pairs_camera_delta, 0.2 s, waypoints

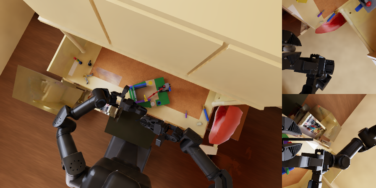R 10 176 927, -87 -28 41, 7 -88 -46, 18. L 25 120 931, 92 40 -5, -24 44 -87, 12. Camera 1126, 0 -12 -99

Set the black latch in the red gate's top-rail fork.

R: position x=+9 y=+1 z=-5 rotation rx=+0.1 ry=+0.0 rz=+0.2 grip=+1 | L: position x=+0 y=+0 z=+0 rotation rx=-0.1 ry=+0.1 rz=+0.0 grip=-12
